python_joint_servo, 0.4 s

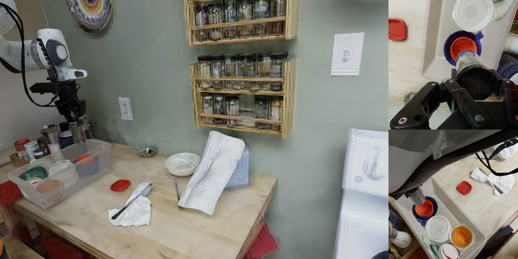R joints 6 6 29 -115 -5 121 27, 476 316 227, -1 0 -100, -16 99 0, 50. Camera -62 -609 514, 78 52 -35, 53 -85 -9
arm.servo_j([0.106, 0.113, 0.498, -2.015, -0.082, 2.118, 0.466])
arm.gripper.move(0.050)

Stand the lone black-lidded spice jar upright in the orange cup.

arm.servo_j([0.107, 0.144, 0.495, -2.060, -0.104, 2.188, 0.480])
arm.gripper.move(0.010)
